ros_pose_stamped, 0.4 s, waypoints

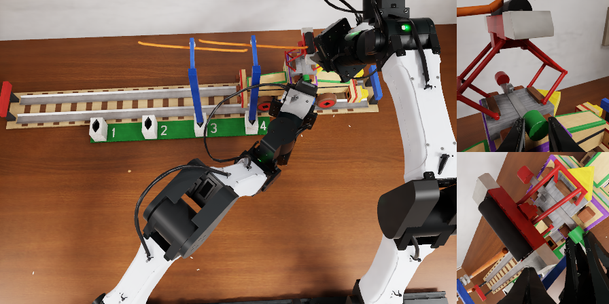R 494 -175 252, 47 39 -79, -61 -50 -61, 0. L 485 -167 162, 90 -42 5, -42 -91 -1, 18. Camera 29 22 899, 37 -1 -93, -4 -100 0
right_pose: {position: {x: 0.4944, y: -0.1749, z: 0.2522}, orientation: {x: -0.854, y: 0.407, z: -0.136, w: 0.294}}
right_gripper: {position: 0.0000}
left_pose: {position: {x: 0.4847, y: -0.1665, z: 0.1623}, orientation: {x: 0.673, y: -0.152, z: 0.707, w: 0.155}}
left_gripper: {position: 0.0182}

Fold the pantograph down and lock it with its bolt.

right_pose: {position: {x: 0.4943, y: -0.1765, z: 0.2427}, orientation: {x: -0.855, y: 0.412, z: -0.131, w: 0.286}}
left_gripper: {position: 0.0116}
